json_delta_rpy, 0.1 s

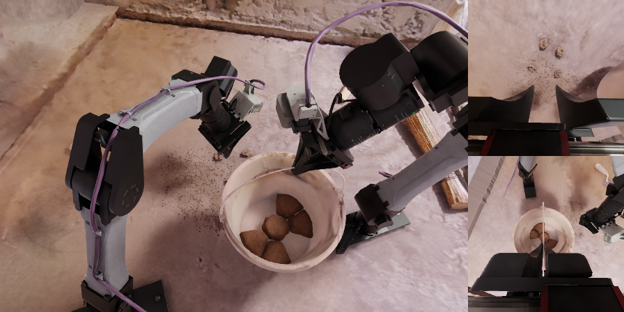R 37 -79 328, 16 73 -66, 99 -16 6, 2. L 285 -24 109, 11 -39 -92, -96 -29 1, 48. Camera -210 120 771, 56 -20 -81, -34 -94 0

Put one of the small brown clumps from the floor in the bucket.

{"right": {"position": {"x": 0.4, "y": -0.2, "z": 0.0}, "rotation": {"roll": 0.0, "pitch": -0.1, "yaw": -0.1}, "grip": 0.00}}
